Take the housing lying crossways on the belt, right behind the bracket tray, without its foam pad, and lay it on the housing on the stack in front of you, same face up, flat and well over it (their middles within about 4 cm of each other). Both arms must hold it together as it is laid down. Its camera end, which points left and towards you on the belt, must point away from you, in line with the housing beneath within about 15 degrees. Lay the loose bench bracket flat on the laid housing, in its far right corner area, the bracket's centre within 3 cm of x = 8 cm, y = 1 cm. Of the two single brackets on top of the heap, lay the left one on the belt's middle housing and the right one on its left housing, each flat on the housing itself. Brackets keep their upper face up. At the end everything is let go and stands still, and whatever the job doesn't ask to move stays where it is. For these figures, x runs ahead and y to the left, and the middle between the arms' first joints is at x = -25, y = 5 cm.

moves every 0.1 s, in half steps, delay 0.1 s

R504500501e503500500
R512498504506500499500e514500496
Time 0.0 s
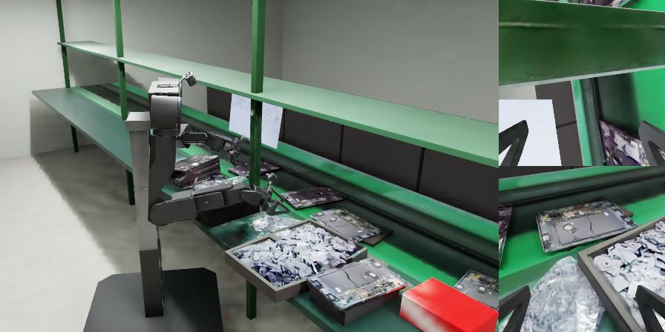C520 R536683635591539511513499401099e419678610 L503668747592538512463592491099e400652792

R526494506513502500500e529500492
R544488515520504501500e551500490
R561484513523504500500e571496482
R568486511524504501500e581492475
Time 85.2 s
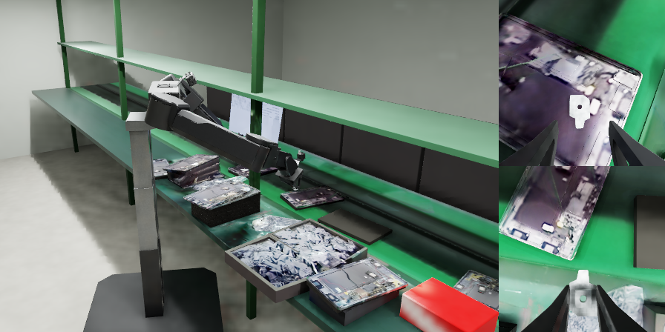C520 R549678671539584539570501429024e505604589 L489694795560574469455500411045e415596818

R529492576
R513490574
R509500569
R517512565
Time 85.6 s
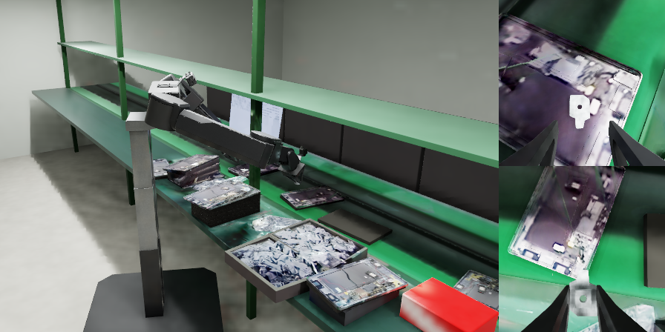C520 R553676682539584539570501428024e509605600 L489694795560574469455500411045e415596818

R526514574498504499500
R514526592
R509542586
R515556568
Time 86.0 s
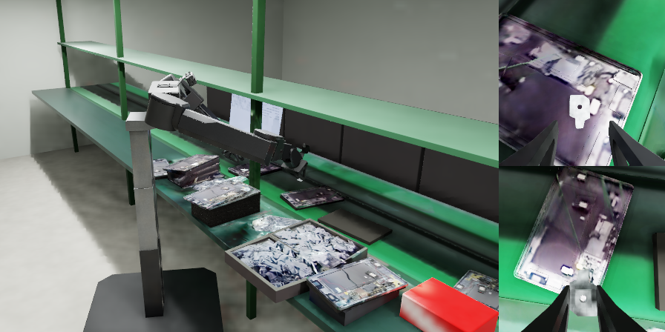C520 R559678696541583538569499427024e512607612 L489694795560574469455500411045e415596818

R508574555
R501582554
R501580547498502503500
R498576532
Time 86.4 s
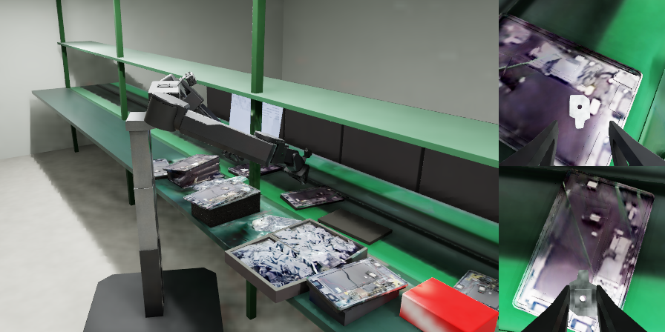C520 R562688705541583538568501426024e512613624 L489694795560574469455500411045e415596818

R494576518
R491570508
R488564506
R486550512
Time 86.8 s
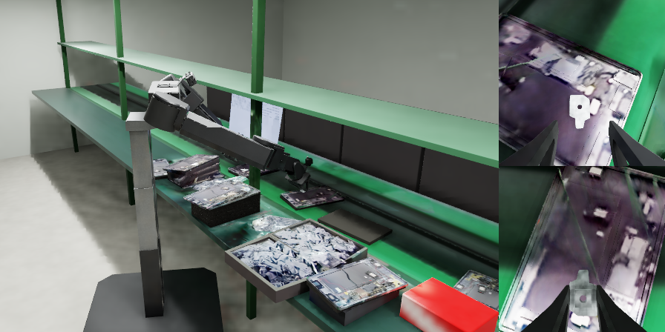C520 R563698705541583537566501425024e510618629 L489694795560574469455500411045e415596818

R484544513
R484540513
R483536512
R482528514
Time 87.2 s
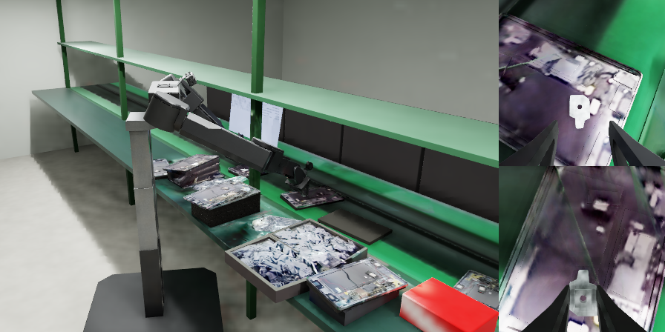C520 R563702705541583537566501425024e510621631 L489694795560574469455500411045e415596818

R480522515
R481518518497496500514
R481518518497496500512
R482516516499496502508
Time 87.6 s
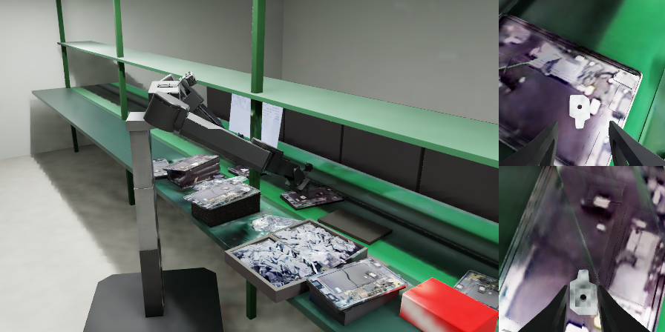C520 R562704707541583537567500426035e509621632 L489694795560574469455500411045e415596818

R492508504
R496508499
R496506499
R496500499499500502511
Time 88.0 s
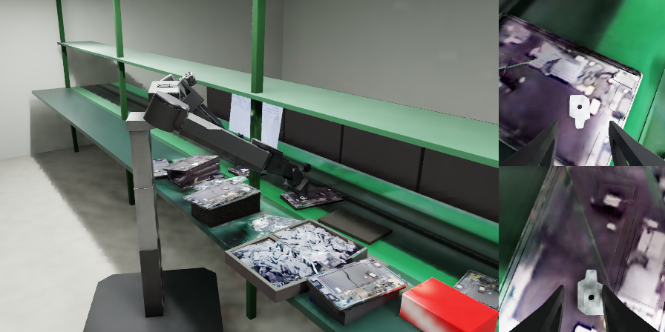C520 R562704707541583537567500426035e509622633 L489694795560574469455500411045e415596818

R497492500499500502511
R496470502500500500507
R499446504
R501426506
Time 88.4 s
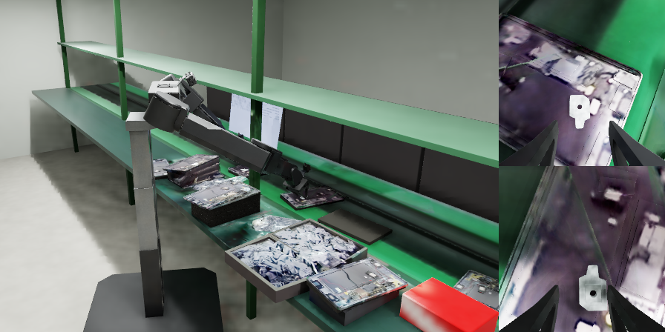C520 R558704709539585536568500426045e509621633 L489694795560574469455500411045e415596818

R518410496
R529432482
R526460483e506486474
R514482488e501498483
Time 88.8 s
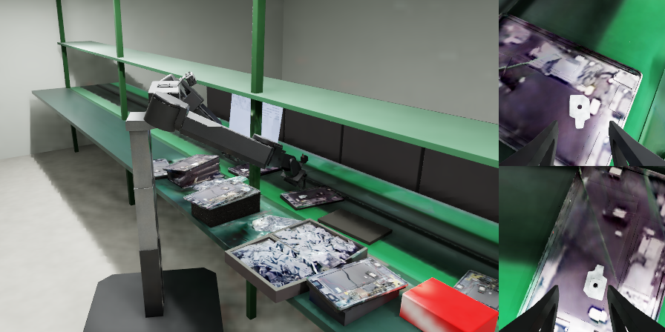C520 R559694710540584537569499427045e511617631 L489694795560574469455500411045e415596818

R514484488
R508492486
R508492486
R510492487
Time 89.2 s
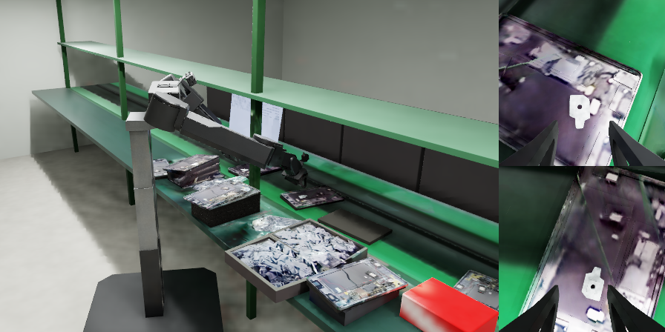C520 R559693709540584537568500427045e511617630 L489694795560574469455500411045e415596818

R509494492
R504494498
R503494500
R502494501
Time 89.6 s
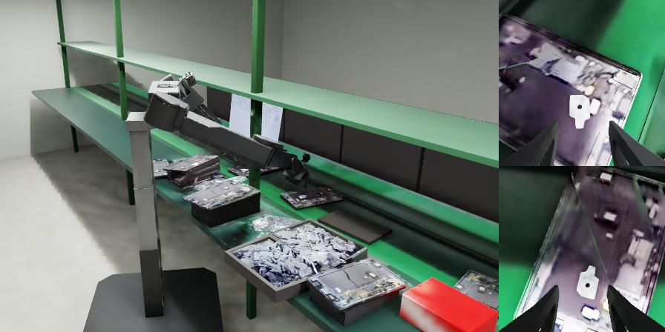C520 R560693708540584537568500427045e511617629 L489694795560574469455500411045e415596818

R503496500
hold
hold
hold
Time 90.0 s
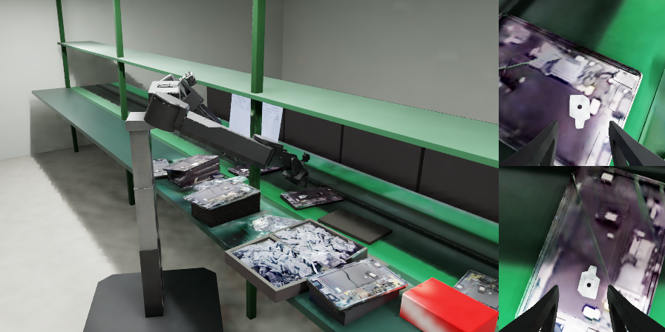C520 R560692708540584537568500427045e511617629 L489694795560574469455500411045e415596818

hold
hold
hold
hold
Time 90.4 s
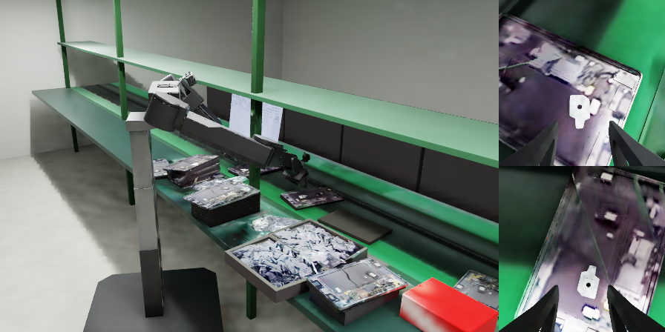C520 R560692708540584537568500427045e511617629 L489694795560574469455500411045e415596818

hold
hold
hold
hold
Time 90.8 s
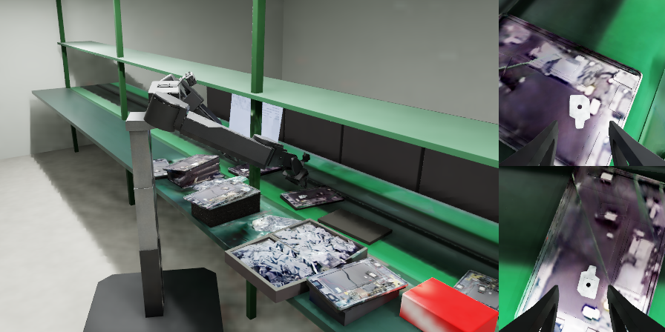C520 R560692708540584537568500427045e511617629 L489694795560574469455500411045e415596818

done
